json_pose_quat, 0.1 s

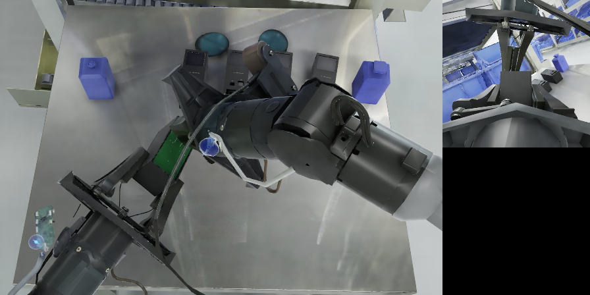R 244 57 208, 36 53 -77, 50 58 64, 0. L 199 94 180, 84 -54 0, -46 -72 -52, 40. Camera -4 20 712, 41 -1 -91, 1 -100 2
{"right": {"position": [0.244, 0.057, 0.208], "rotation": [0.084, 0.315, 0.886, 0.331], "gripper": 0.000}, "left": {"position": [0.199, 0.094, 0.180], "rotation": [0.008, 0.598, -0.377, 0.707], "gripper": 0.040}}

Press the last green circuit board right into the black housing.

{"right": {"position": [0.244, 0.063, 0.203], "rotation": [0.089, 0.314, 0.881, 0.343]}, "left": {"position": [0.200, 0.094, 0.180], "rotation": [0.008, 0.599, -0.378, 0.706], "gripper": 0.000}}
